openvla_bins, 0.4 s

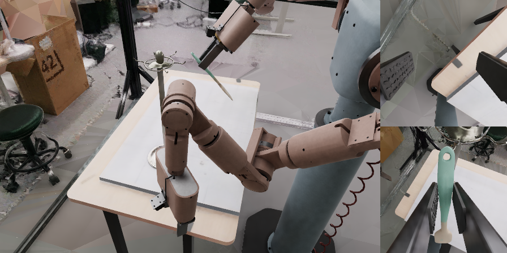R 38 -190 815, -62 67 42, -15 -62 77, 18. L -40 234 709, -5 77 63, -43 -59 68, 82. Camera 769, 0 -78 -63

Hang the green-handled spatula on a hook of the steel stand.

124 131 133 128 128 128 0 128 128 128 128 128 128 253
